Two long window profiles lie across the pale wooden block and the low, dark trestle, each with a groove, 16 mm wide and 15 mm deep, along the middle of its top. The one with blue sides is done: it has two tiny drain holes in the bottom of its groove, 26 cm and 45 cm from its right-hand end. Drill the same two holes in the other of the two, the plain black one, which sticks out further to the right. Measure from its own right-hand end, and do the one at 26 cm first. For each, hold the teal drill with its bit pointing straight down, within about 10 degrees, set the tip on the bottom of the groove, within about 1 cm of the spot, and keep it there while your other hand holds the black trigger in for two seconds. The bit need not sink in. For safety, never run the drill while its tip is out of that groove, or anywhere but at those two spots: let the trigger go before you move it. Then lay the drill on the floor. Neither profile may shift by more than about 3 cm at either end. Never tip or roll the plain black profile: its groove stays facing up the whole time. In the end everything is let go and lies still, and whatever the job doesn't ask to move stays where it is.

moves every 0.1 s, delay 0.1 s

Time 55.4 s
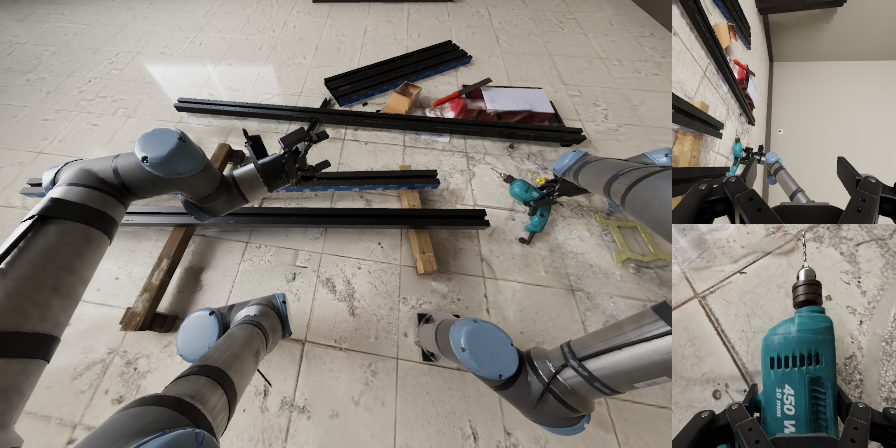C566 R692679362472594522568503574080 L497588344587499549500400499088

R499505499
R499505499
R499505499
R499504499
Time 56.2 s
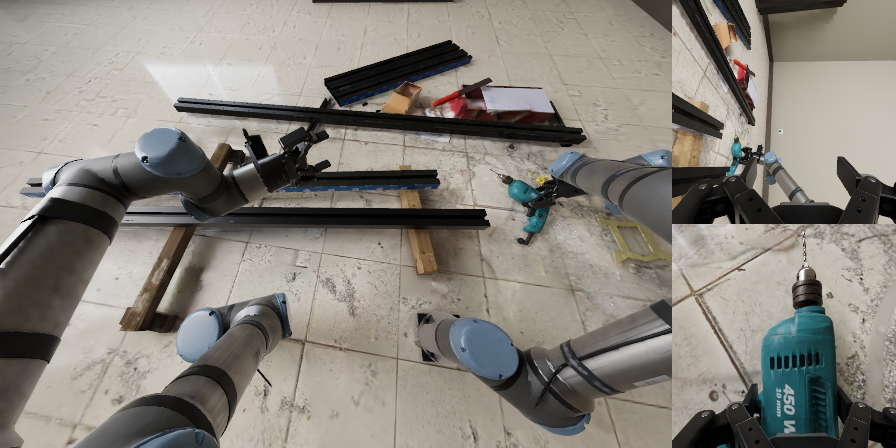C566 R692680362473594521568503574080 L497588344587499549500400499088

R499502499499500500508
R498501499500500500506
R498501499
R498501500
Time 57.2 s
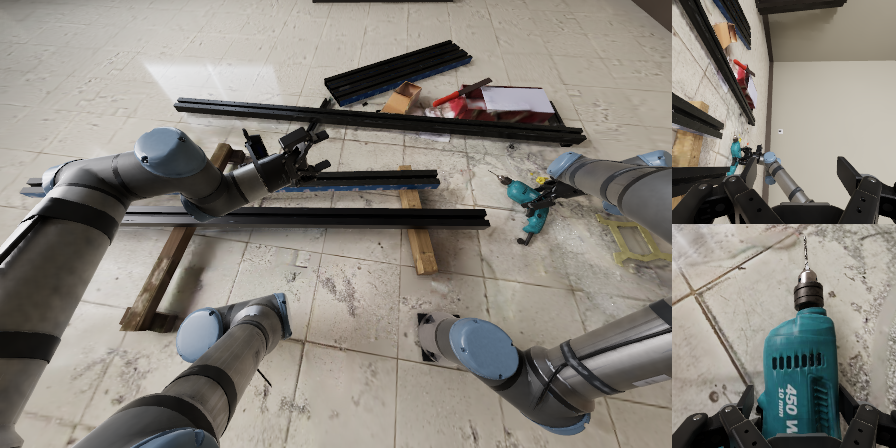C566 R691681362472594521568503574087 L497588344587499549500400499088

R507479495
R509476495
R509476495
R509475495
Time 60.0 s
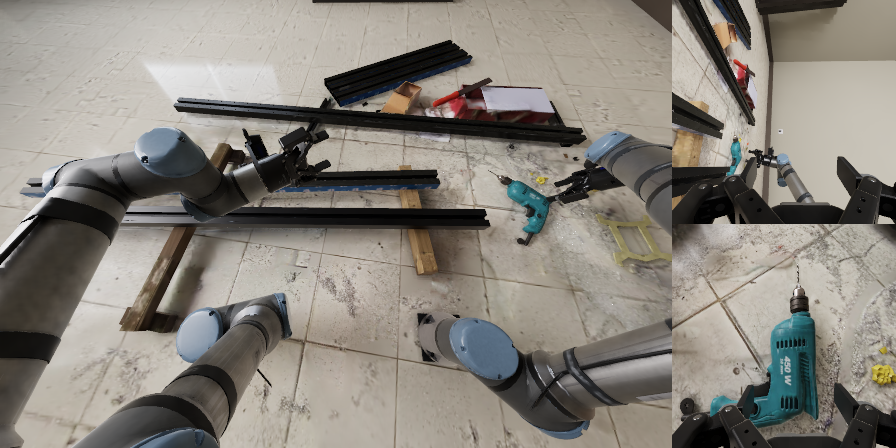C566 R697662358473594521568503574087 L497588344587499549500400499088

hold
hold
hold
hold
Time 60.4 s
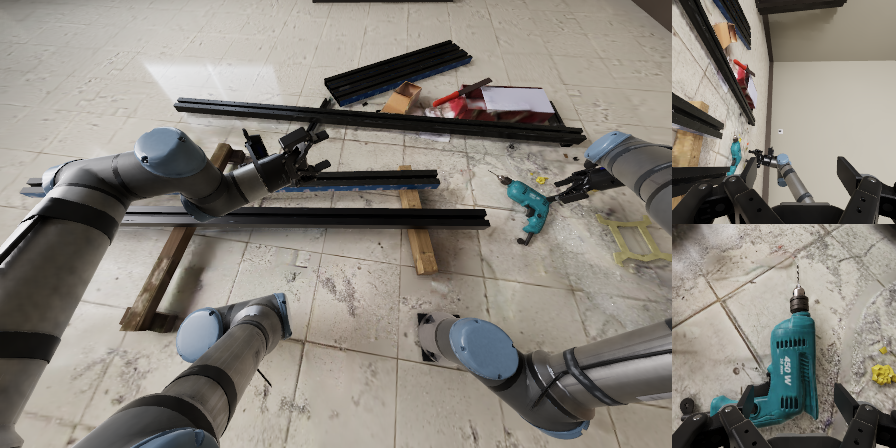C566 R697662358473594521568503574087 L497588344587499549500400499088

done
